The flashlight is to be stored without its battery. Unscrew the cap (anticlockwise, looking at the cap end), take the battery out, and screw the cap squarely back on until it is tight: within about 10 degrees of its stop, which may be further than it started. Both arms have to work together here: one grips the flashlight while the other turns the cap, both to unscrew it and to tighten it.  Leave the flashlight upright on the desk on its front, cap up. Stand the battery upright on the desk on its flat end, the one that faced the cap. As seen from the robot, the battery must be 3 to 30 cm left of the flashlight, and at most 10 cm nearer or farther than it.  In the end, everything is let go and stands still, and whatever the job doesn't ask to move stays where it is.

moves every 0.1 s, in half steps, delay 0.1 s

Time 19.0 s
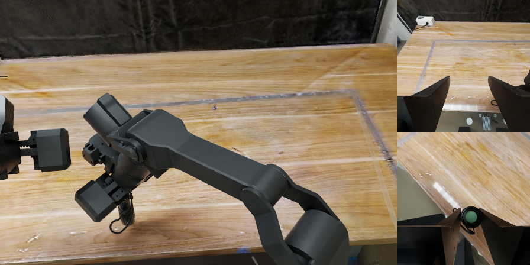C546 R462655365463588530564500577023 L428622362493565575600500510059

R506490501
R506490503
R506490501
R506490501
R506490501
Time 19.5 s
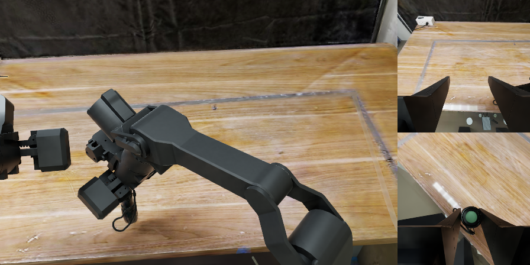C546 R463654366463588530564500577023 L428622362493565575600500510059

R506490501
R506490503
R502492500
R502496500
hold
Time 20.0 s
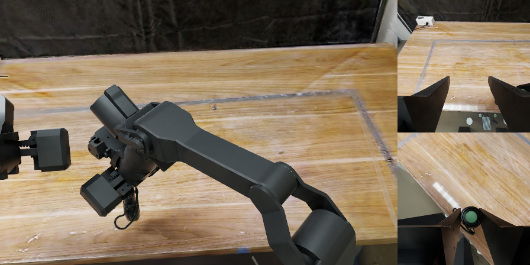C546 R464652366463588530564501577023 L428622362493565575600500510059

hold
hold
R500496500
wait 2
R504496504502502502490
R517492512501506506490
R534486521503514514490
R553478531504520520490
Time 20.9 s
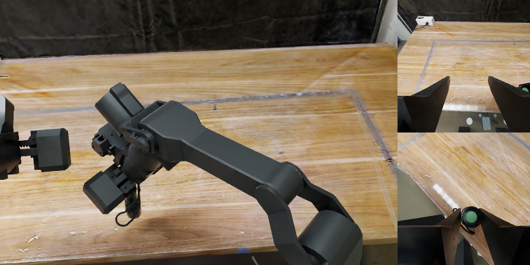C546 R467651367461586532566502575023 L428622362493565575600500510059

R569472536506524527490
R581470535505526529490
R592472530507530533490
R596474523509530535490
R599478515511528533490
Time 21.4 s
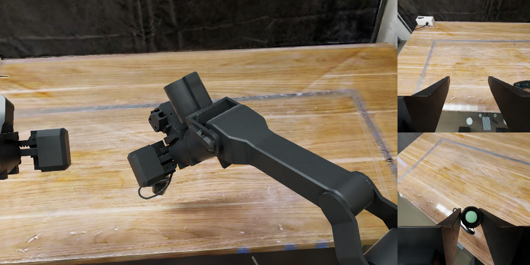C546 R486644376451573548580516558023 L428622362493565575600500510059

R596482507511526531490
R590486500512524527490
R579492493512520525490
R565496490510516521490
R549498490509512515490
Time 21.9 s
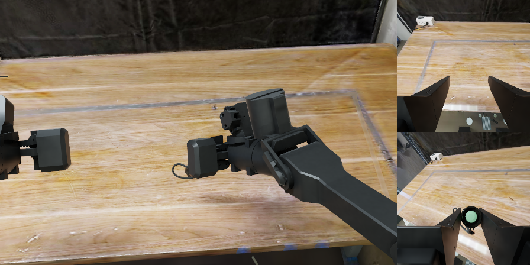C546 R508639377447554566585531543023 L428622362493565575600500510059

R527498492505508509490
R510500497
hold
hold
hold
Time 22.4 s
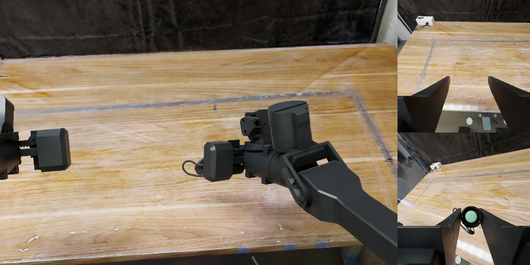C546 R513639375448548570585534540023 L428622362493565575600500510059

hold
L502500502
L505502509502502500500
L508504519504506502500
L515510529506510503500
L521512538508512503500
L528514547510516503500
L532516551512518505500
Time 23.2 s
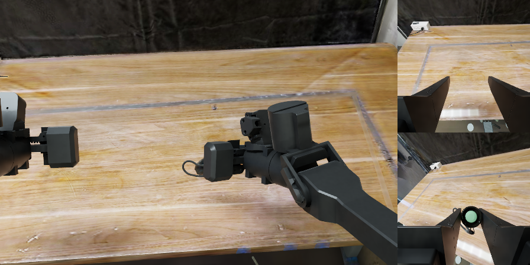C546 R513639375448549570585534540023 L431624369497562579600501503059

L537520554514520505500
L545522554515522507500
L551524555517522508500
L555526555517524508500
L562530552517526508500
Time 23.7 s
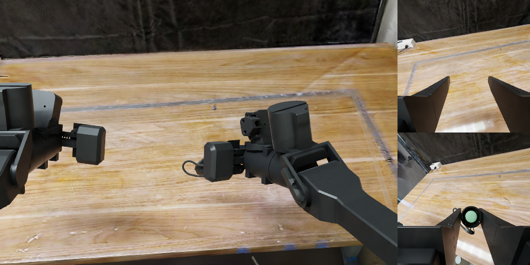C546 R513639375448549570585534540023 L442630382509552585599507486059

L566530546519526508500
L569534540521526508500
L571532532523528508500
L572534525523528508500
L575532517523528508500
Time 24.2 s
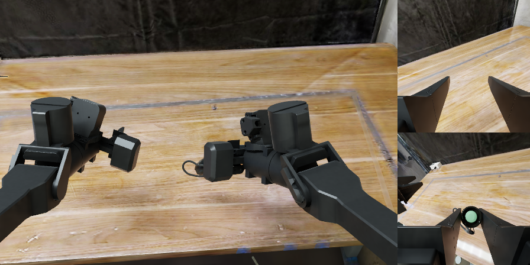C546 R513639375448549570585534540023 L458638392526537589592517466059

L576532509523526508500
L572530500526526506500
L571530492526526506500
L570528484526524506500
L566528476526522506500
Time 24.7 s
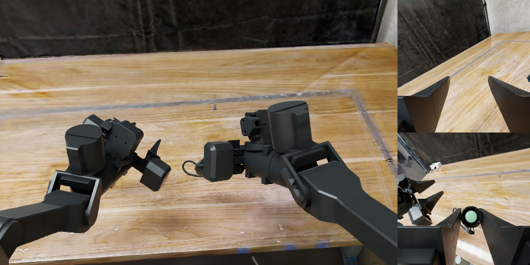C546 R513639375448549570585534540023 L475645393544522587582530452059

L561524471524522506500
L555520469524522506500
L549518466522520506500
L544518462522518504500
L539514463520516504500
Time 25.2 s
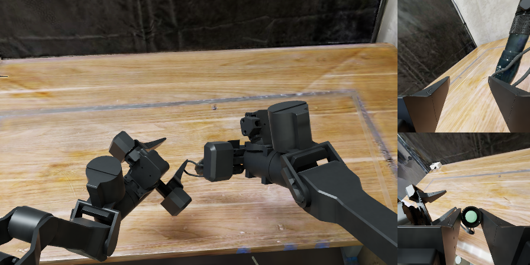C546 R513639375448549570585534540023 L491652385560505580570546445059

L533512465518514504500
L529508466516512503500
L523508470512510501500
L516506477510508501500
L512506483508506501500
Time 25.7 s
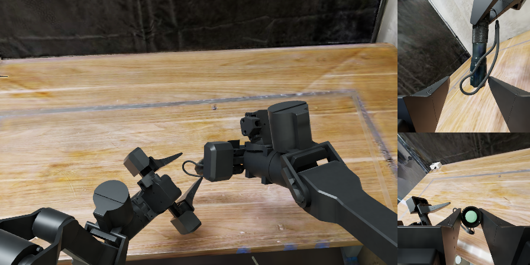C546 R513639375448549570585534540023 L498654377568496573562555444059

L507502489
L505500494
hold
hold
hold
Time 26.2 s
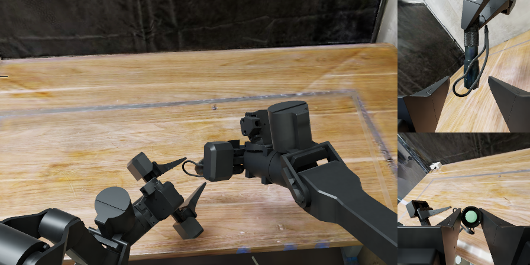C546 R513639375448549570585534540023 L499654375570494571561556444059

hold
L507500509500500500496
L513502513
L517506516
L511506511
L511504511
L511504511
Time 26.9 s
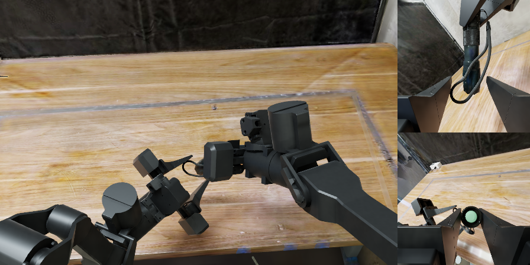C546 R513639375448549570585534540023 L502655378570494571561556444053

L511504511
L509502511
L509504509
L507504507
L507502507500500500489
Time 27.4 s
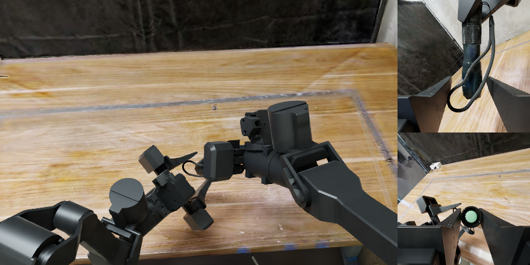C546 R513639375448549570585534540023 L504655381570494571561556444053

L507500507500500500489
L507500507500500500494
L507502507500500500505
L505502507
L505502507
